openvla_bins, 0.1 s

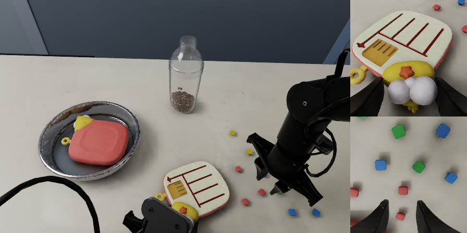R 200 143 506, -5 68 73, 52 64 -56, 29. L 10 207 472, 41 -15 90, 85 41 -32, 57. Camera 509, 4 -68 -73

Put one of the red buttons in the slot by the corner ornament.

128 128 128 128 128 128 73 130 127 127 129 129 128 41
